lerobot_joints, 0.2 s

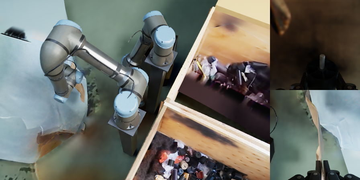R joints -263 -146 -116 2 63 -104, -573 -49 731, -22 40 -89, -94 -34 8, 7. L joints 137 -247 -26 -18 89 -37, -197 226 31, 22 26 -94, -97 13 -19, 48. Camera 238 -588 2197, -20 38 -90, 89 46 0
{"right_j1.pos": -262.6, "right_j2.pos": -146.0, "right_j3.pos": -116.2, "right_j4.pos": 2.3, "right_j5.pos": 62.9, "right_j6.pos": -104.0, "right_grip.pos": 8, "left_j1.pos": 136.8, "left_j2.pos": -247.4, "left_j3.pos": -26.3, "left_j4.pos": -18.0, "left_j5.pos": 88.6, "left_j6.pos": -37.1, "left_grip.pos": 54}

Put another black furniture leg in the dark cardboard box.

{"right_j1.pos": -262.6, "right_j2.pos": -146.0, "right_j3.pos": -116.2, "right_j4.pos": 2.3, "right_j5.pos": 62.9, "right_j6.pos": -104.0, "right_grip.pos": 0, "left_j1.pos": 136.8, "left_j2.pos": -244.4, "left_j3.pos": -32.3, "left_j4.pos": -15.1, "left_j5.pos": 88.6, "left_j6.pos": -37.1, "left_grip.pos": 37}
